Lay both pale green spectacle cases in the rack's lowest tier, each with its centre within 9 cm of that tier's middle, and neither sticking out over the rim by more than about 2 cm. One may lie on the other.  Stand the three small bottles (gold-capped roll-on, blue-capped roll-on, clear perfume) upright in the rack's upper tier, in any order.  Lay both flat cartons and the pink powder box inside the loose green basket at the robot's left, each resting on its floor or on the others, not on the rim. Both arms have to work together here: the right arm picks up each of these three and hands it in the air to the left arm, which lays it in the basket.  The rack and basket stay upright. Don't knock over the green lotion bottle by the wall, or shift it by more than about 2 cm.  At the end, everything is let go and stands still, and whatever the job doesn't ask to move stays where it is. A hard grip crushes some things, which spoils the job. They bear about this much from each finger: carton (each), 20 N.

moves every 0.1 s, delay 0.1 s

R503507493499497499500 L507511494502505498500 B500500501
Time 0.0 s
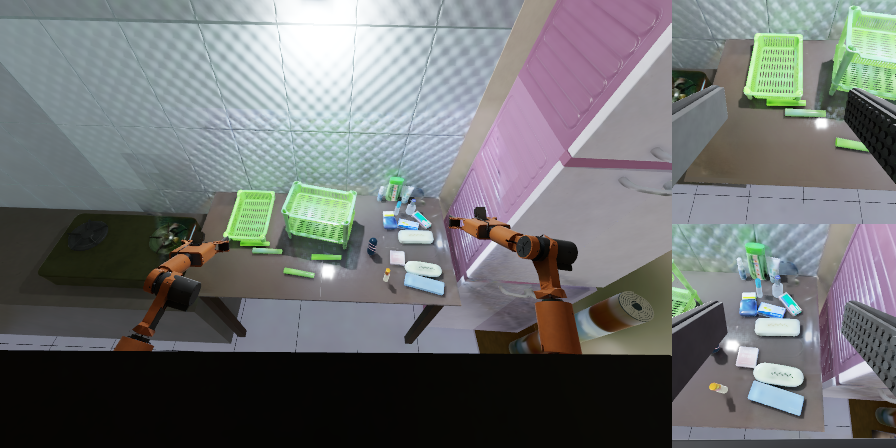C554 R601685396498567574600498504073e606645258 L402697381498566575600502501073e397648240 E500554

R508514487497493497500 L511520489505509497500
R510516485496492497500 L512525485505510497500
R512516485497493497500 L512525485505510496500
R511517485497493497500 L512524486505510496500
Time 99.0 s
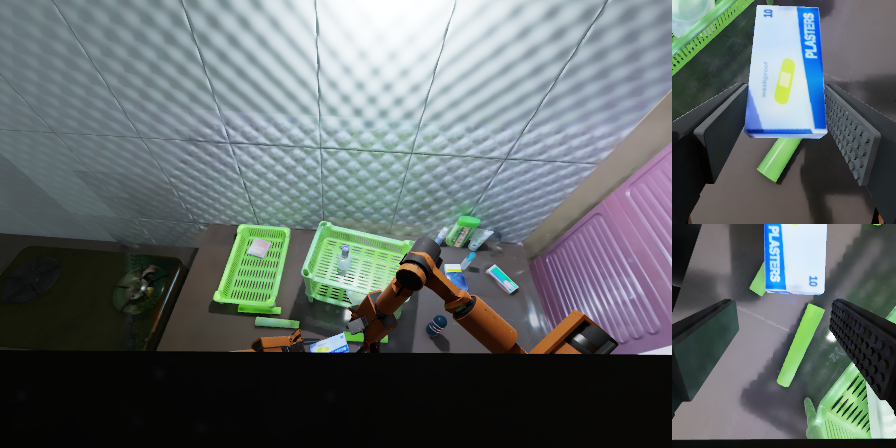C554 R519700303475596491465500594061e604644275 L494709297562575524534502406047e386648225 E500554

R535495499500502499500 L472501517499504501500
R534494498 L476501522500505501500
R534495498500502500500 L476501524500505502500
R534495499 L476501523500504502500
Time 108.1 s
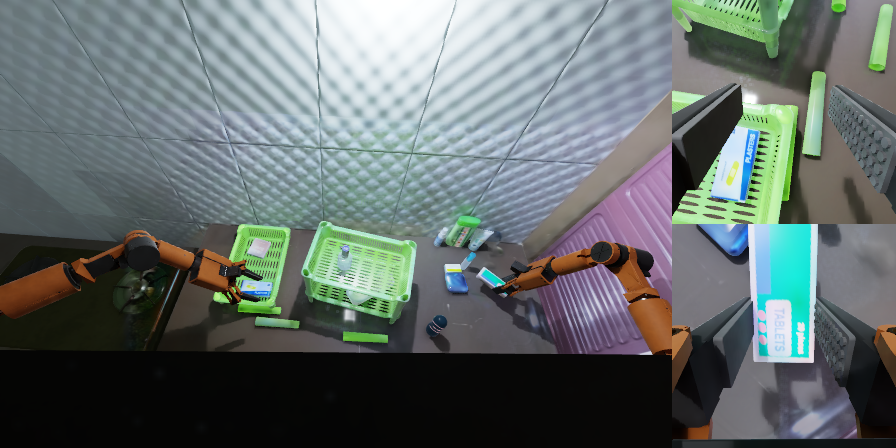C554 R635718349481596518571501570038e654631256 L453698335560580504507500400056e351619277 E500554

R474490482500492500500 L524498477500496499500
R474489483500492500500 L524500478500496499500
R474489483500492500500 L524502477501496499500
R475490483500492500500 L524503477501496498500
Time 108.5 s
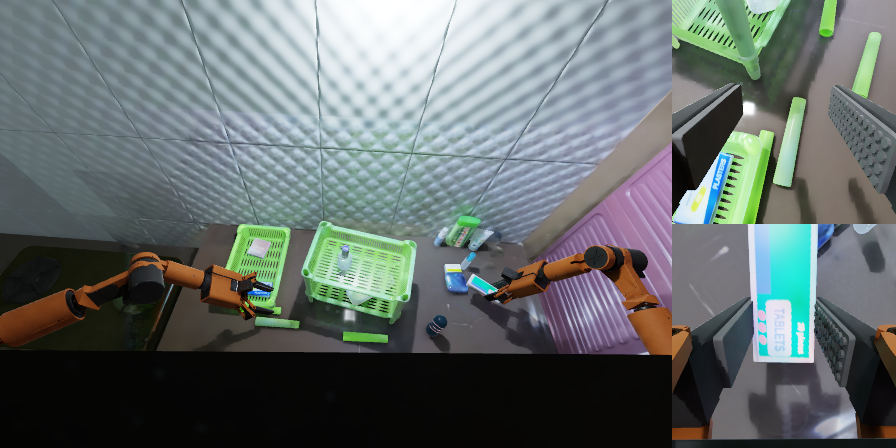C554 R623713342479596516562500579038e655631251 L463697326561579509514501401056e354625269 E500554

R474490482500492500500 L525503476500496498500
R474489482500492500500 L525502477500496499500
R474489483499492500500 L525502477500496499500
R474490483499492500500e494505497 L525503477500495498500
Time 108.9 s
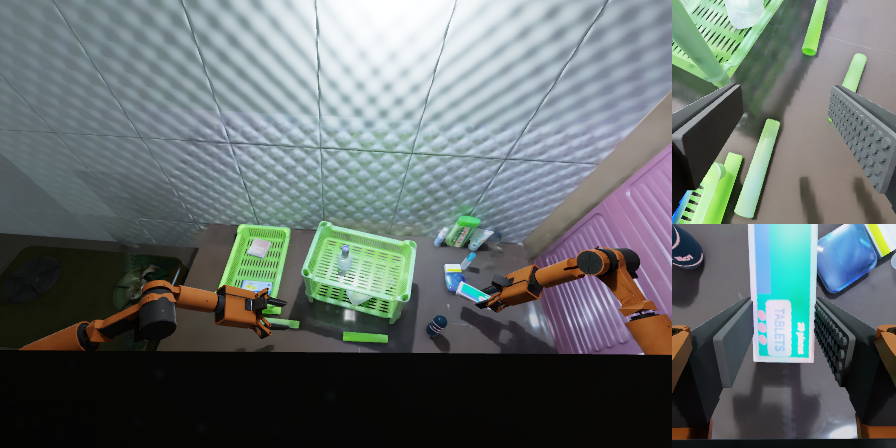C554 R612708334477596513552501586038e655632249 L474698316562578513520501402056e361634258 E500554

R474490483500492500500e494505496 L525503477500495498500
R474489482500492500500 L524503477500496498500
R474489483500492500500 L525502477501496498500
R474489483500492500500 L525502476500495499500e533516459
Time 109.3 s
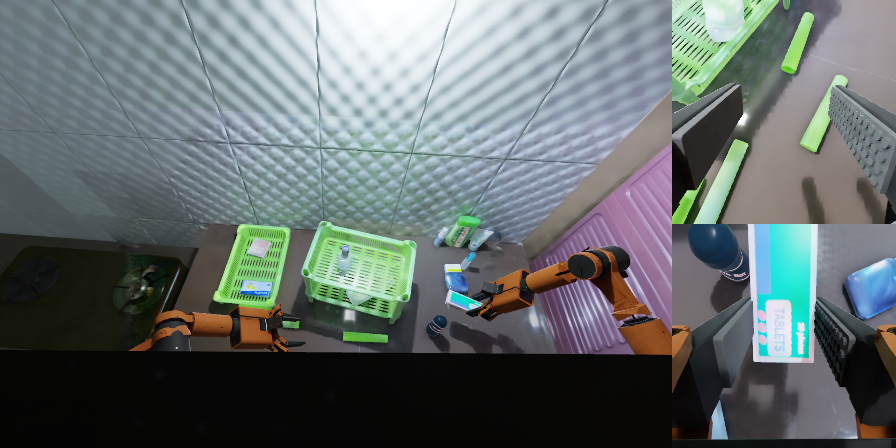C554 R601703327476596510541501591038e653633248 L484699307563576518527501404056e370642245 E500554

R474490483500492500500 L517502484500497499500e525511470
R474490483500492500500 L509501492
R474489483500492500500 L506501494500499500500
R474489483500492500500 L506501494
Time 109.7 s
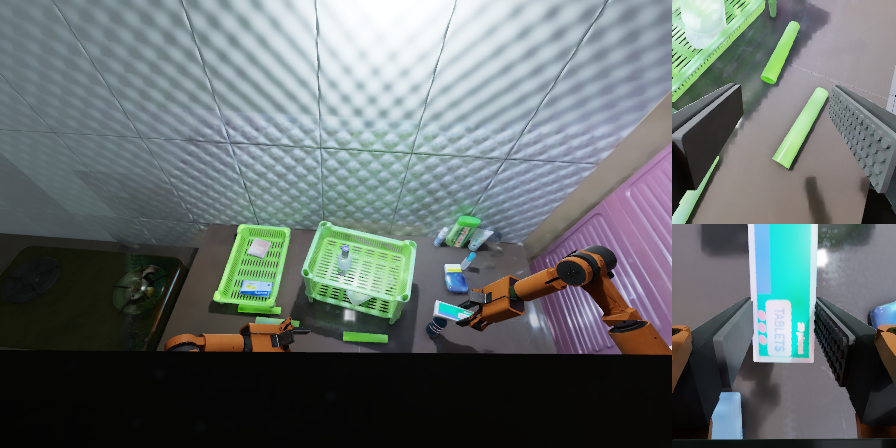C554 R589699319475597507529501596038e651635249 L491699300563575521531500405056e379646234 E500554

R473491484500492500500 L506501494500499499500
R472492485500491500500 L506501494500498499500e513503483
R470493486500491500500 L506501494e515504483
R469495487500492500500 L507500494
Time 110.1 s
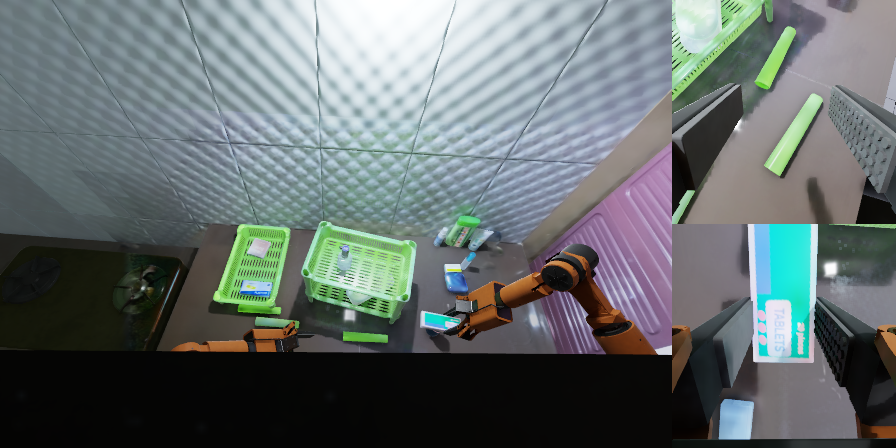C554 R577695312474597503516501599038e646637252 L494699297564574522532500405056e383647229 E500554

R469497489500492501500 L504500497
R469498490500491500500
R467501491500491500500
R466503493500491501500 Le505501493
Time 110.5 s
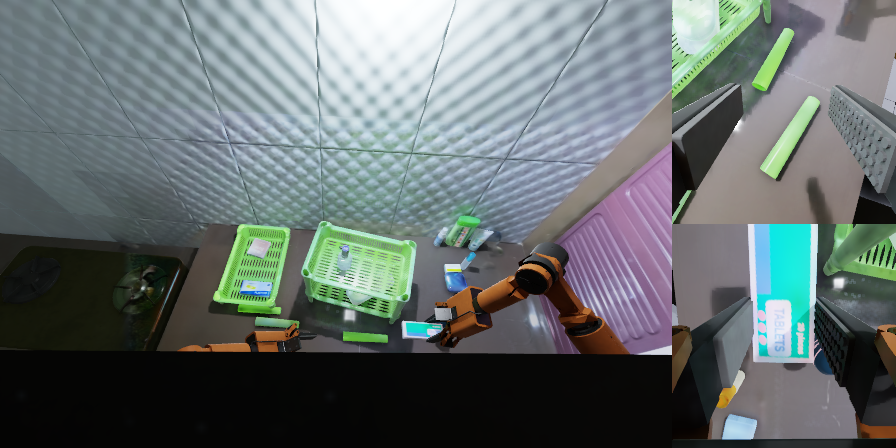C554 R564694307474596500504501600038e639640257 L495699297563574522533500406056e385648227 E500554

R467505495500491500500 Le505501493
R468506496500492500500
R468508498500492500500
R468510499500492500500
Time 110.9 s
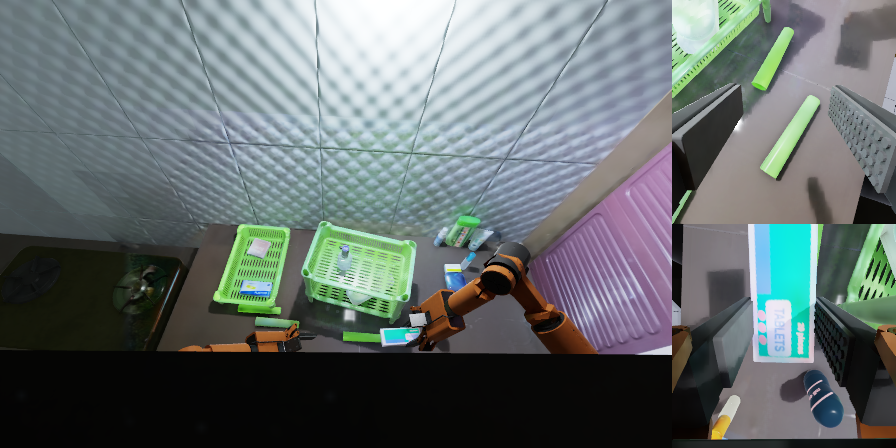C554 R550696305474596496491501600038e629643262 L495700297563574522533501405056e386648226 E500554

R468511501500492500500
R468512502500493500500
R469512501500493500500e473504508
R469512501500492501500
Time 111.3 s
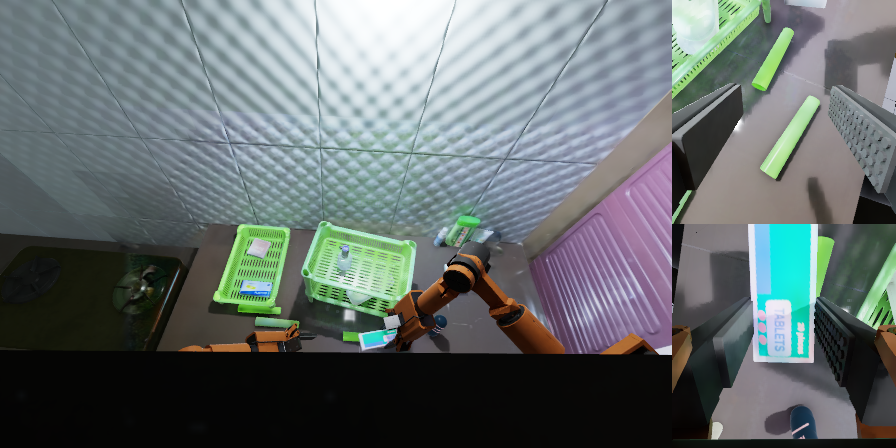C554 R537701305475597493479502598038e618645268 L495699297563574522533500405056e386648226 E500554

R468512501500493501500
R469512501500493500500
R482506501500496500500
R484504500500497500500
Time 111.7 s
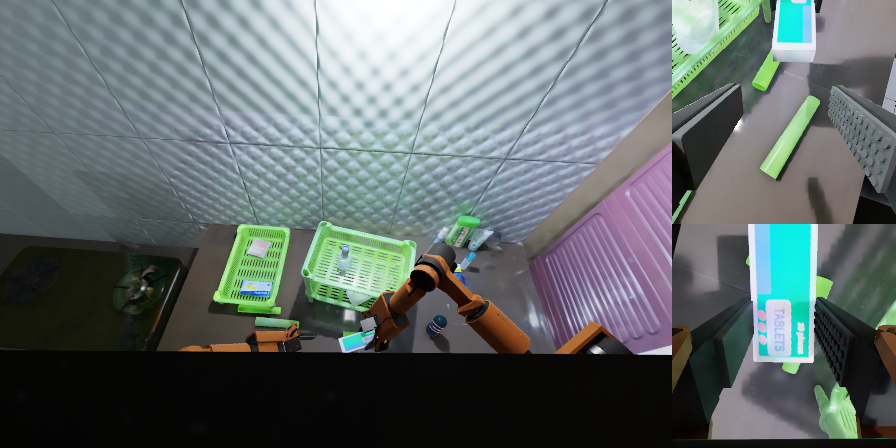C554 R524706305475596491469501595038e608646271 L495699297563574522533501405056e387648226 E500554

R480506498500496500500
R481505498500497500500
R490503499
R491501498
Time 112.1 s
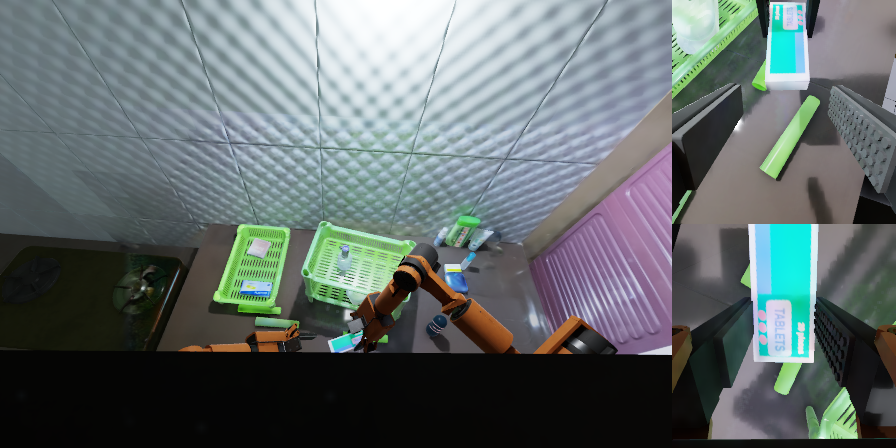C554 R517708305475596490465501594038e602645273 L495699297563574522533501405056e387648226 E500554

R489500497
R490500497
R493500497
R494500498
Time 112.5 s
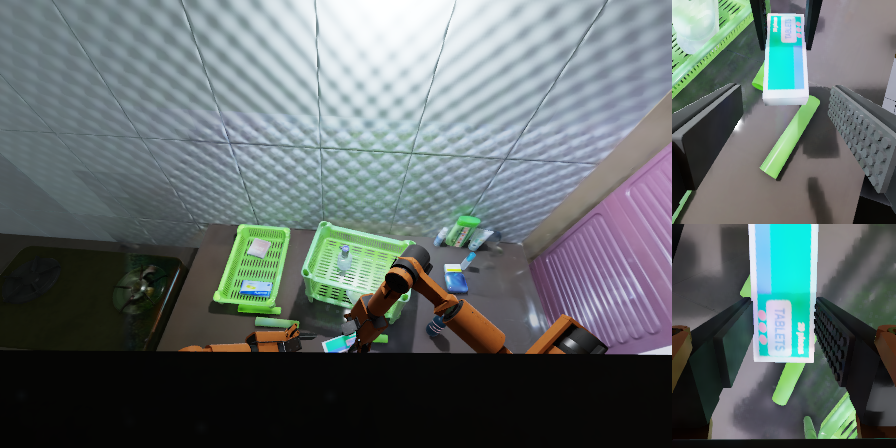C554 R514708304476596490465501594038e599645273 L495699297563574522533501405056e387648226 E500554

R495501498
R495501498
R495500498
R495500498
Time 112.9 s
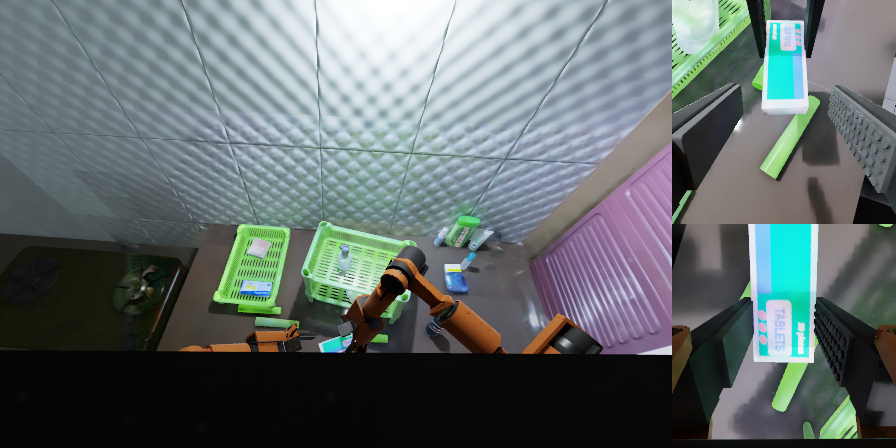C554 R511708303476596490465501594038e597645273 L495699297563574522533501405056e387648226 E500554

R496500499
hold
hold
hold
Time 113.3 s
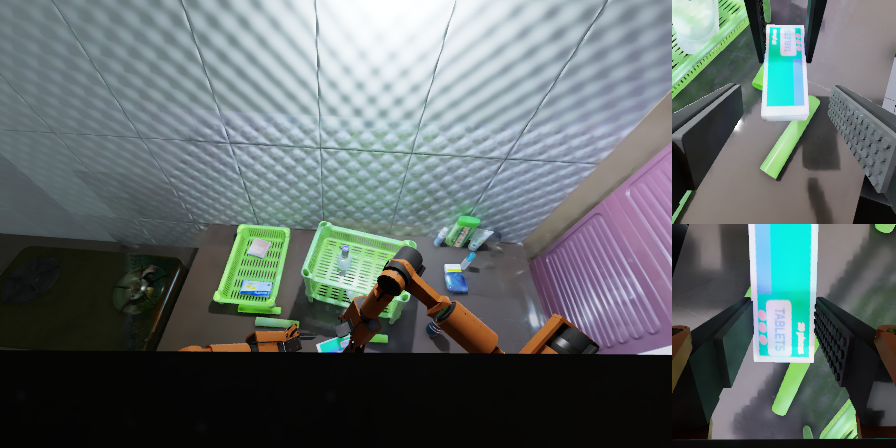C554 R510708303476596490465501594038e596646273 L495699297563574522533501405056e387648226 E500554

hold
L506506502499498502500
L511512503499497504500
L508507503499498503500
L506506503499499501495
L506508503500500500495
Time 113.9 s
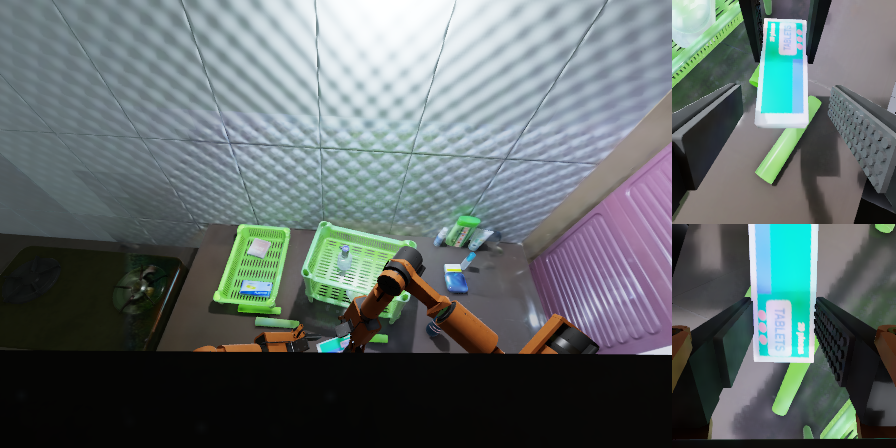C554 R510708303476596490465501594038e596646273 L498703297560577522535500406056e394650225 E500554

L506508502500500500495
L504505502e509501496
L503504501e508501494
L504504501
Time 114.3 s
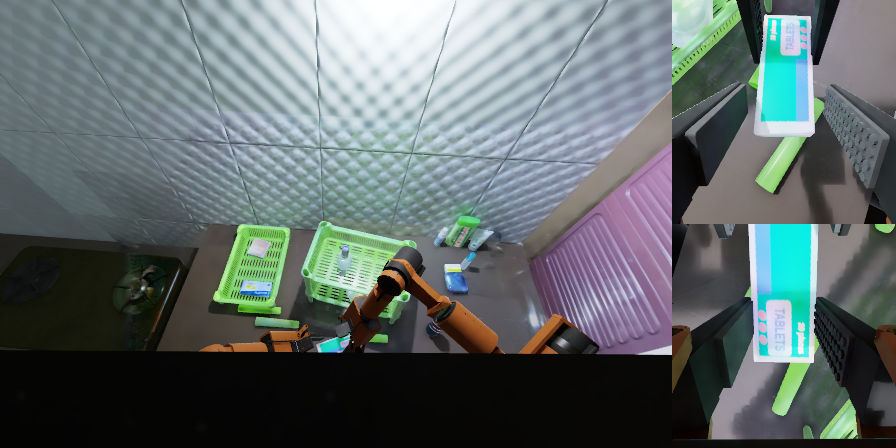C554 R510708303476596490465501594038e596646273 L500706299559577523535500406051e396650226 E500554

L503504501
L503504501
L503504501
L503503502
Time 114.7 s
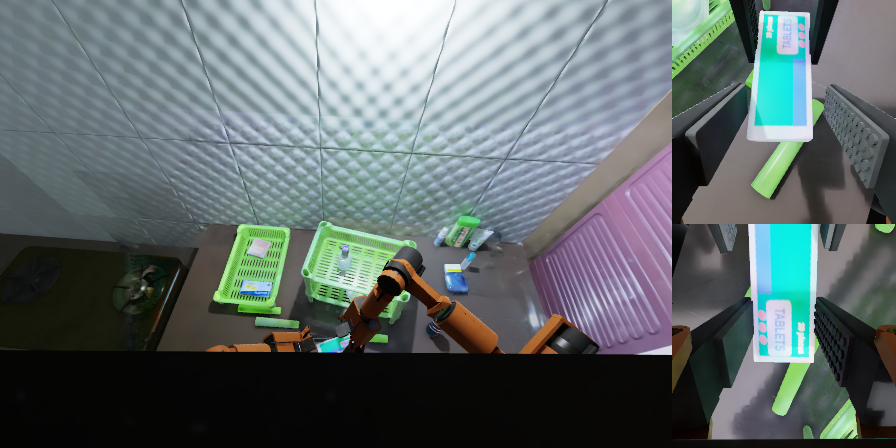C554 R510708303476596490465501594038e596646273 L501708298559577522535500406051e398650225 E500554

L502503501
L501501501500500500495e505500495
L501500501500500500495e505500495
L501500500500500499495
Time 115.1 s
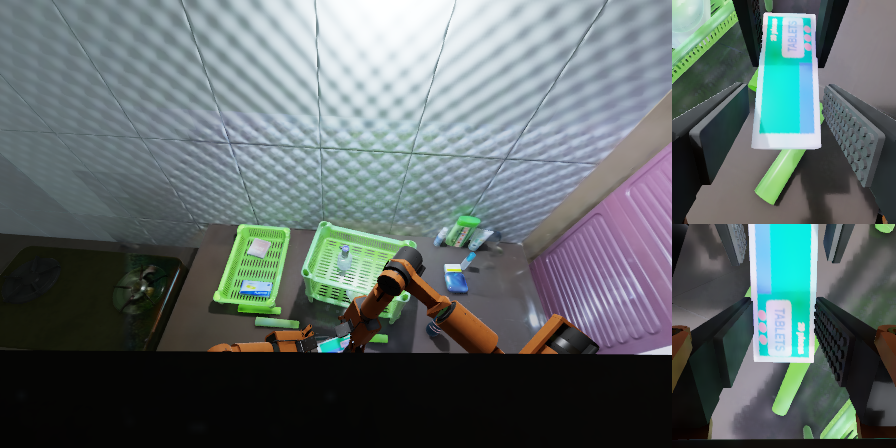C554 R510708303476596490465501594038e596646273 L502708300559577523535501406047e399651225 E500554

L500500499500500500495
L500500500500500500495
L500500500500500500495
L500500500500500500495
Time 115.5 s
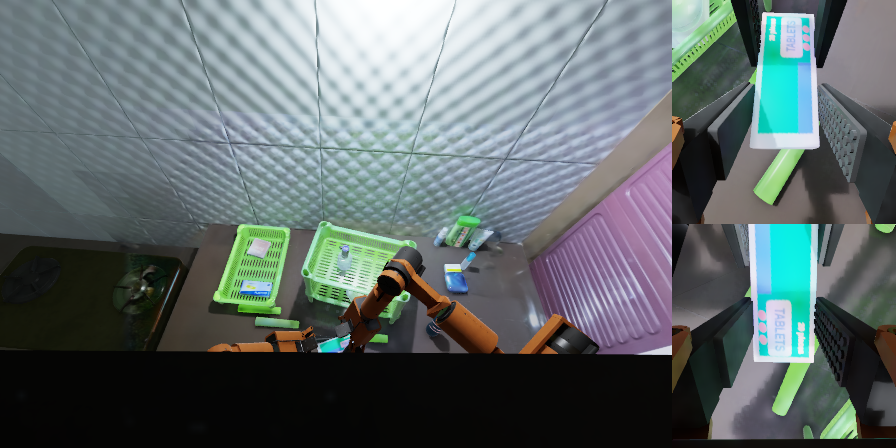C554 R510709303476596490465501594038e596646273 L502708300559577523535501406041e400651225 E500554

hold
hold
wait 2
L500500500500500500495
L500501500500500500508
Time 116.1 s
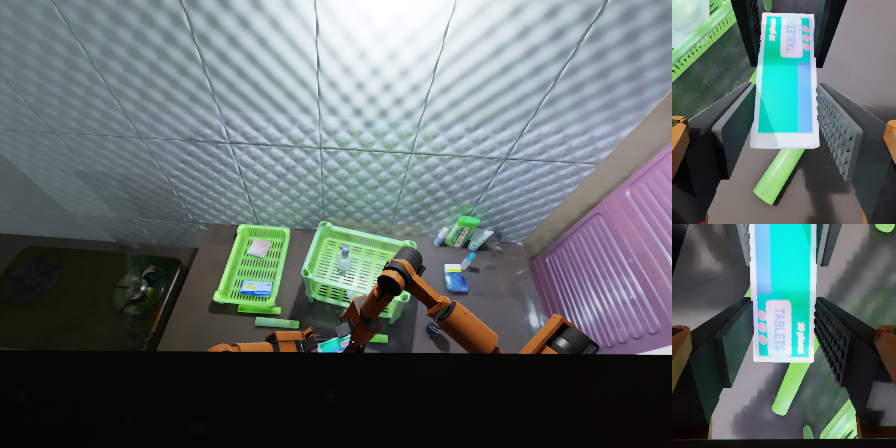C554 R510709303476596490465501594038e596646273 L502708299559577523535501406038e400651225 E500554

hold
hold
hold
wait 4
R500500500500499500517
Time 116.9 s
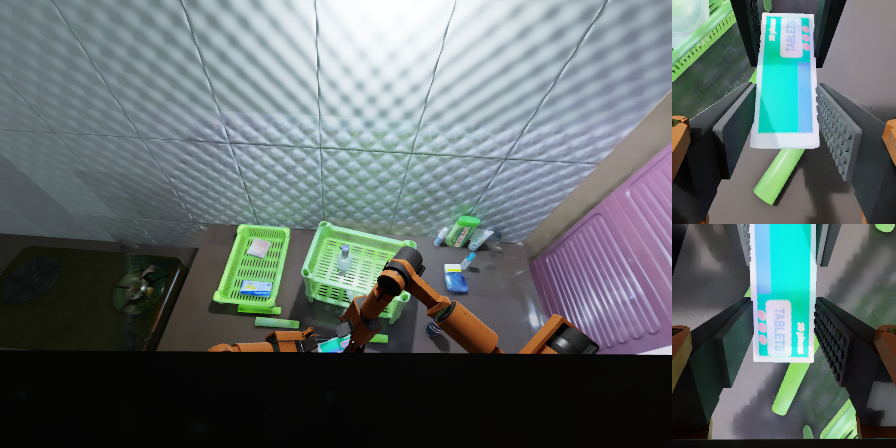C554 R510709303476596490465501594038e596646273 L502708299559577523535501406038e400651225 E500554

R500500500500499500517
R500500500500500500512
hold
hold
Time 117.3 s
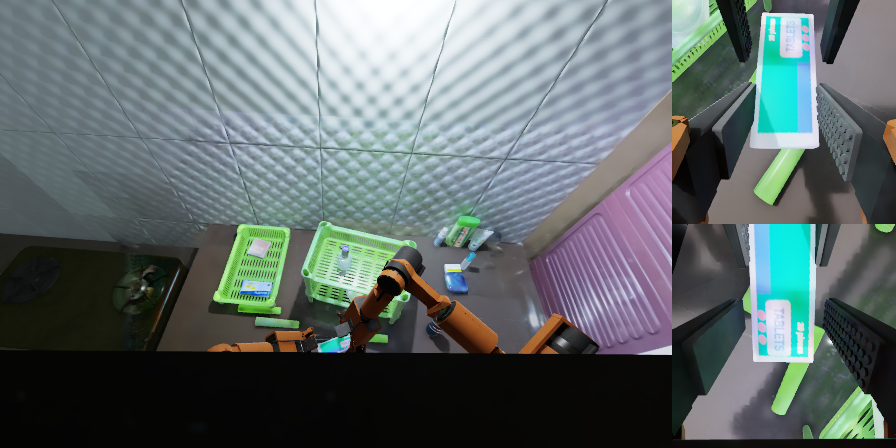C554 R510709303476596490465501594053e596645274 L502708299559577523535501406038e400651225 E500554

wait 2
R506487502500501500500
R512473503500503501500
R508481502
R515493501501508502500 L487500496
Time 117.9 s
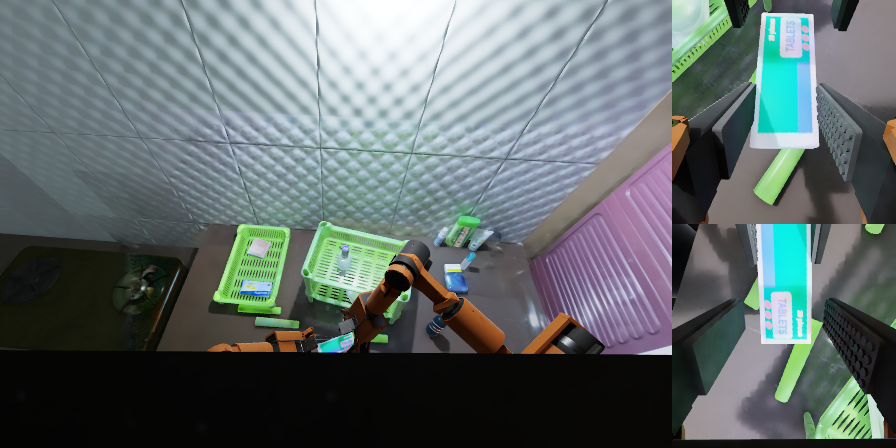C554 R513702304475596490467501594053e599645273 L502708299559577523535501406038e399650224 E500554

R526495501501516503500 L474500491
R531496500500518503500 L469501498500498501500
R531497500500518504500 L469501507500496501500
R531497499501518504500 L472501516500495500500
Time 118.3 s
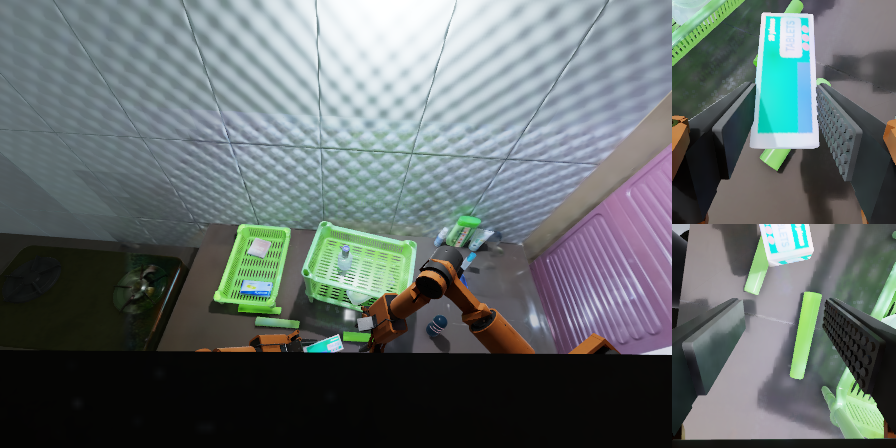C554 R523699304469595497489499599053e609647265 L492708299558578524537501407038e391648222 E500554

R531497499500518504500 L475502522499494501500
R531497500500518504500 L476501523499494501500e485498514
R531497500500519503500 L477500524500494501500e482497515
R532497501501518503500 L476501524500494501500
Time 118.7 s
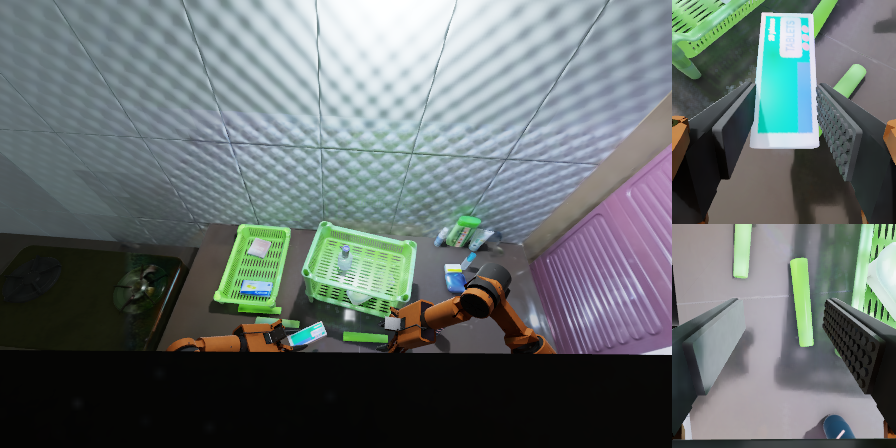C554 R536697305464593508517499598053e621648251 L481709307555578528545500411038e385647225 E500554

R533498504501517504500 L476501524500494501500
R533499507500517503500 L476501524499494501500
R533500509501516503500 L478500524499494501500
R532501512501514502495 L479500526500494501500
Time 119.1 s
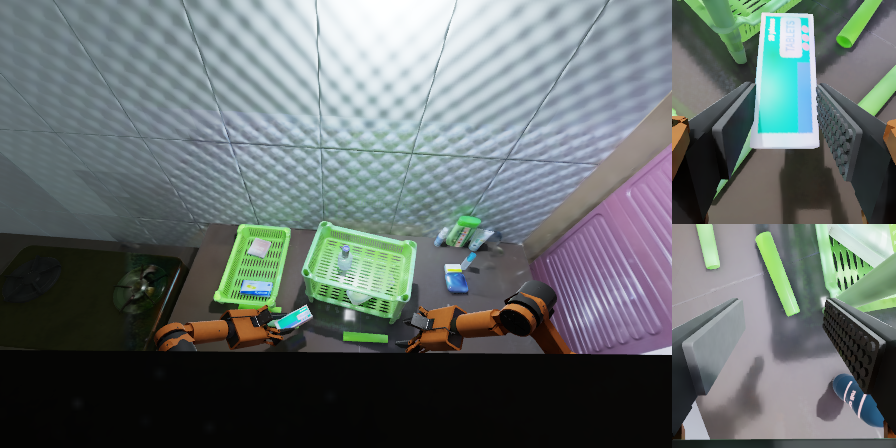C554 R550696307462591519543499590053e630646238 L471709318552579533553500415038e380646230 E500554

R532502514501514502495e510495479 L480501526500494500500e488497517
R530501516501512502495e508495481 L480501527499494501500e488497519
R530502517501511502495 L479501528499494502500
R528503518502511502495 L482500529500494501500
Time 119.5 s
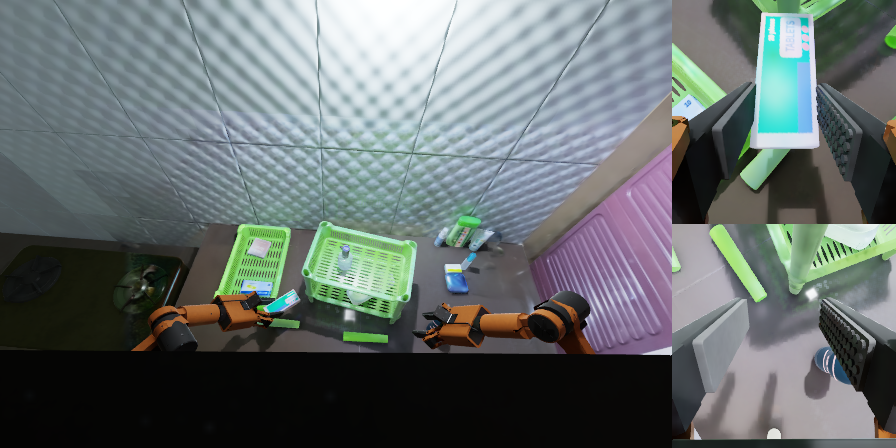C554 R563696314464589528560499580048e635643229 L462710329547580536561500421038e377645236 E500554

R528503519502510501500 L483500529500494500500
R527503520501509501500 L485500530500493500500
R526503521501509501500 L486501530499493501500
R526504521501508501500 L487500530499494501500e498498524
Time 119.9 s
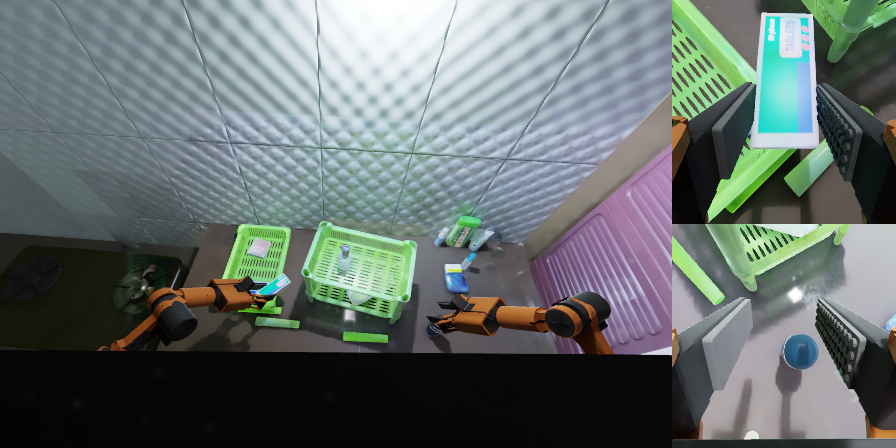C554 R575697323467588535571499571044e639641227 L454710342543581540568500427038e377645243 E500554

R525504521501508501500 L487500532500494501500e497496525
R525504522502508501500 L487500532500494501500
R525504522502508501500 L488500531499494500500
R526504522501508501500 L488500532499494500500
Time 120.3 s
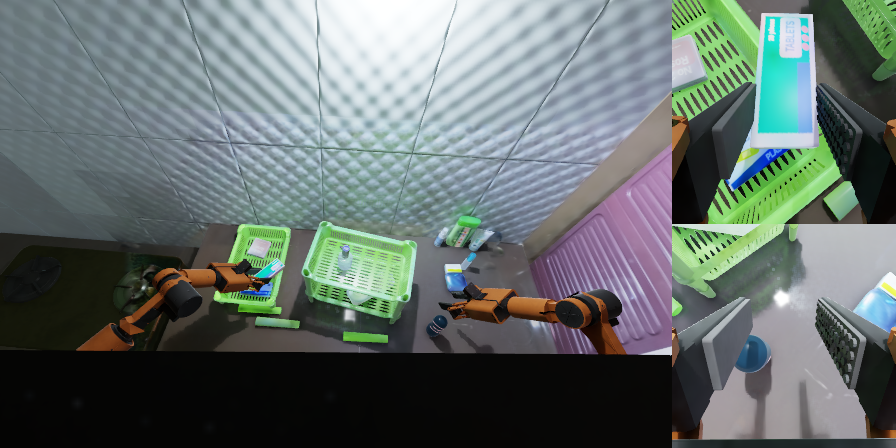C554 R586699332470586541579499561044e640640227 L449710355538582543575501434038e378644252 E500554

R526503522501508501500 L488500532500494501500
R526503522501508501500 L493499522500496501500
R525503522501508501500 L497499511
R525503522502508501500 L497500507500498500500
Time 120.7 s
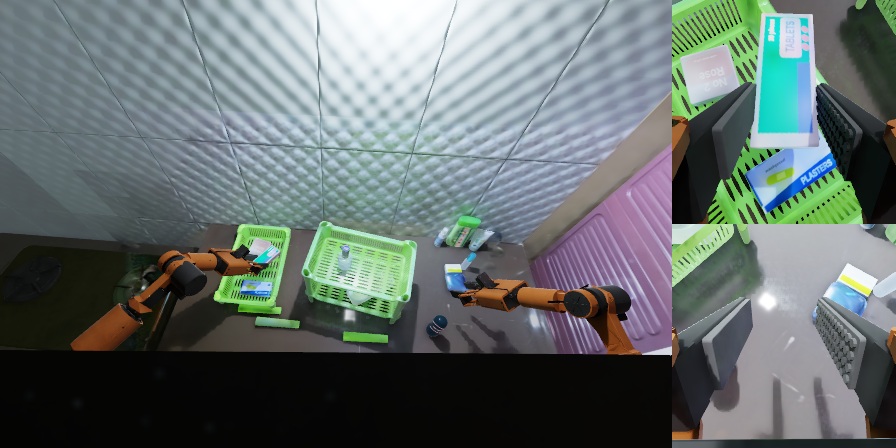C554 R597701341474586545586499551044e641640230 L445710366534583545579501439038e381644260 E500554

R526504522502508501500 L497500508
R526504522501508501500 L497501508500499500500
R525503522501508501500 L497500508499498500500
R525503522502508501500 L497500508
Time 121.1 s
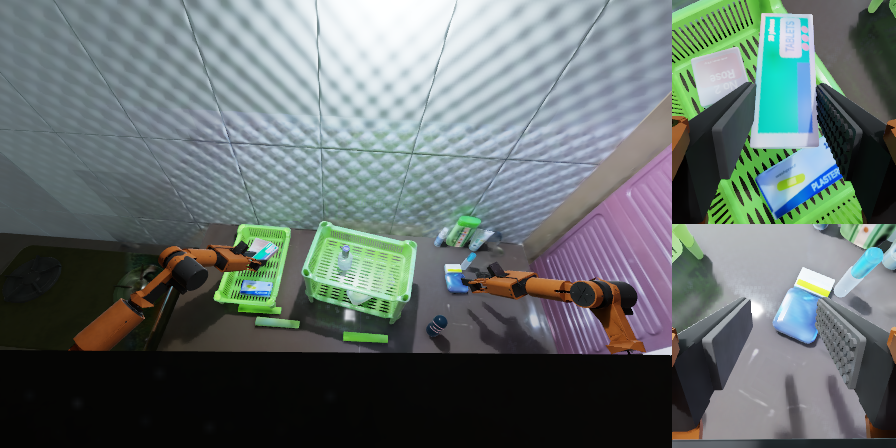C554 R609703351479584550592499540044e641640233 L443711369532583546581501441038e381643262 E500554

R526504522502508501500 L497500508500499500500
R514502512501505500500 L498500504
R512501510500504500500
R515503514501505501500
